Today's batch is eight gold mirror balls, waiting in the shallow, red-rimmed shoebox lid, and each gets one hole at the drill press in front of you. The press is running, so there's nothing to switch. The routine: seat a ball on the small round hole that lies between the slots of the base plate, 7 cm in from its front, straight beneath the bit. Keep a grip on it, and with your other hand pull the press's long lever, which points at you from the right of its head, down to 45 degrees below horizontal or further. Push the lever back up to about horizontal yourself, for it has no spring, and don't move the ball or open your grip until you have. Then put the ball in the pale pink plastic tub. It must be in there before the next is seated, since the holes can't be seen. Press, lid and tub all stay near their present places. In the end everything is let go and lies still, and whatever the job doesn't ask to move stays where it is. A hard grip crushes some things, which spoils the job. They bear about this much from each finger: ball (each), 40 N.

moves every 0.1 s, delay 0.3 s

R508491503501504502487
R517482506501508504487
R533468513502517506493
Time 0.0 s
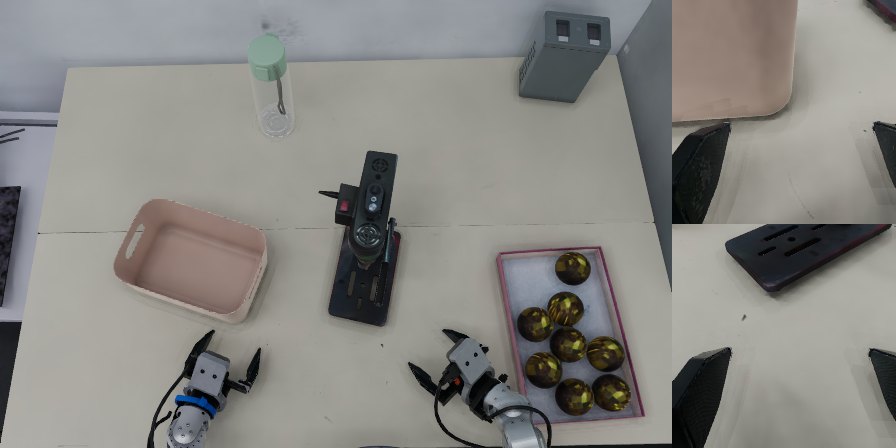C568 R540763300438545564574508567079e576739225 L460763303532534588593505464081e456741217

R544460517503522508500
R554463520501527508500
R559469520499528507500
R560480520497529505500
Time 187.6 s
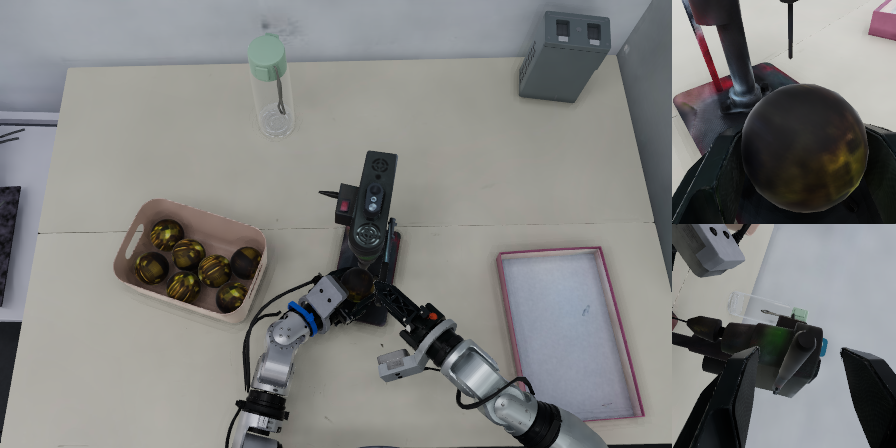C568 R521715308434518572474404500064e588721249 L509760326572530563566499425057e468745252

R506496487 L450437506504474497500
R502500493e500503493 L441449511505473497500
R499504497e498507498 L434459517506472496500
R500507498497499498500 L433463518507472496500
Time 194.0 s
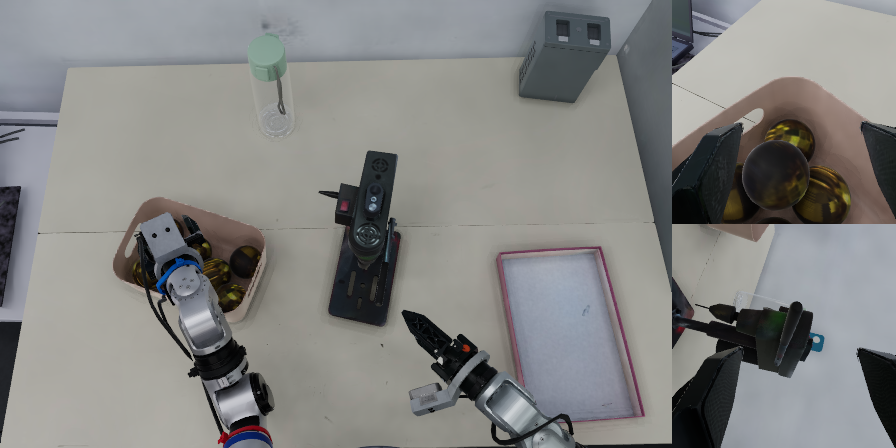C568 R526713301432518571474403499068e591722239 L431734344457545578588500548067e467729273

hold
hold
hold
hold
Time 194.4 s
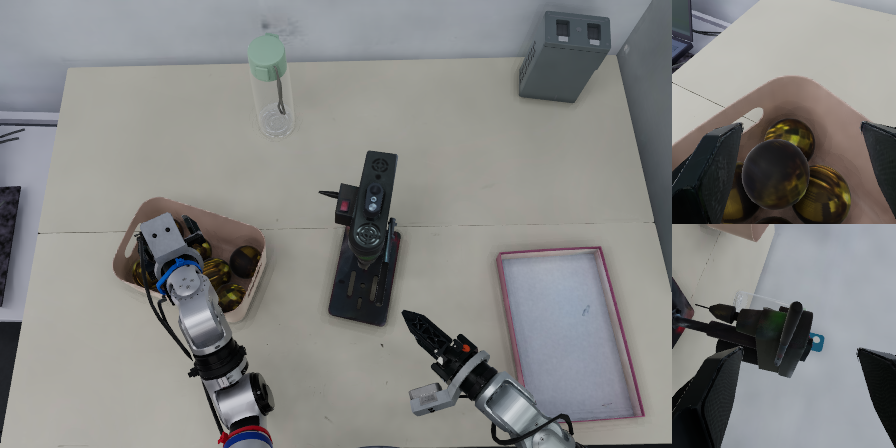C568 R526713301432518571474403499068e591722239 L431734344457545578588500548067e467729273

hold
hold
hold
hold
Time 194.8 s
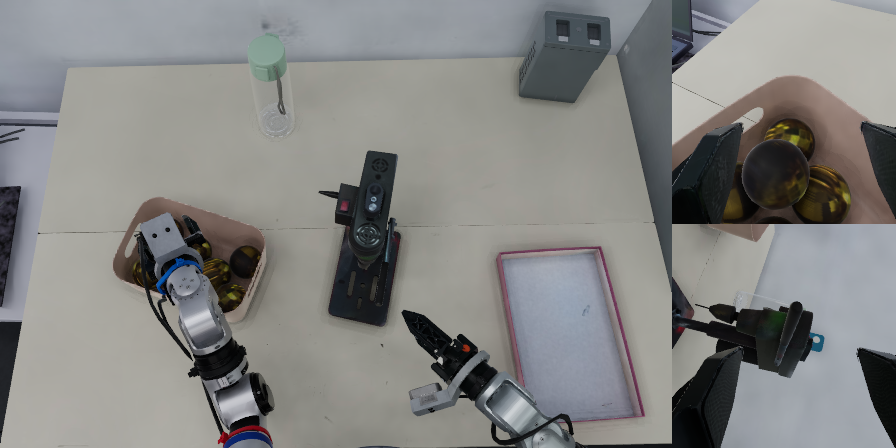C568 R526713301432518571474403499068e591722239 L431734344457545578588500548067e467729273

done
